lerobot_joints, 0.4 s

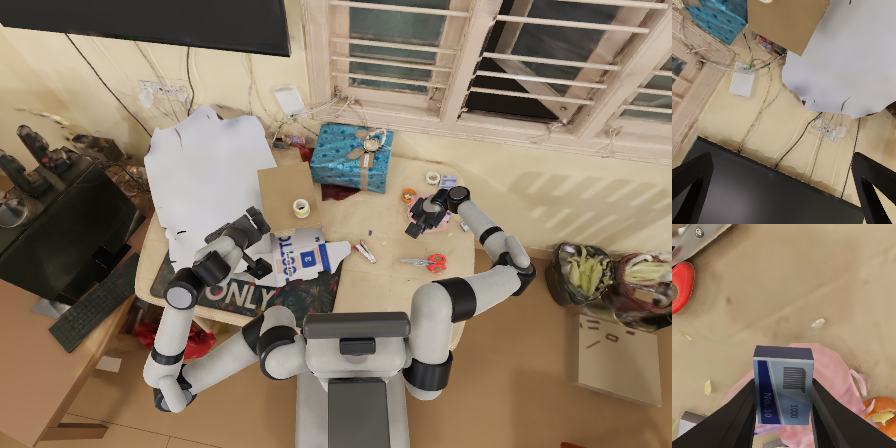R joints -46 53 -51 -85 -34 -31 -69, 467 -259 87, 0 0 -100, 62 78 0, 33. L joints 41 73 126 -140 30 -35 -92, 280 254 468, 77 2 -63, -35 85 -40, 89. Camera -153 21 1267, 47 2 -88, -1 -100 -2
{"right_j1.pos": -45.9, "right_j2.pos": 52.8, "right_j3.pos": -50.6, "right_j4.pos": -85.1, "right_j5.pos": -33.7, "right_j6.pos": -30.8, "right_j7.pos": -69.1, "right_grip.pos": 36, "left_j1.pos": 41.3, "left_j2.pos": 73.0, "left_j3.pos": 125.7, "left_j4.pos": -139.9, "left_j5.pos": 29.9, "left_j6.pos": -34.9, "left_j7.pos": -91.9, "left_grip.pos": 99}

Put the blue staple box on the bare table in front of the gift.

{"right_j1.pos": -46.9, "right_j2.pos": 43.3, "right_j3.pos": -50.4, "right_j4.pos": -83.2, "right_j5.pos": -33.8, "right_j6.pos": -22.8, "right_j7.pos": -74.4, "right_grip.pos": 24, "left_j1.pos": 41.3, "left_j2.pos": 73.0, "left_j3.pos": 125.7, "left_j4.pos": -139.9, "left_j5.pos": 29.9, "left_j6.pos": -34.9, "left_j7.pos": -91.9, "left_grip.pos": 99}
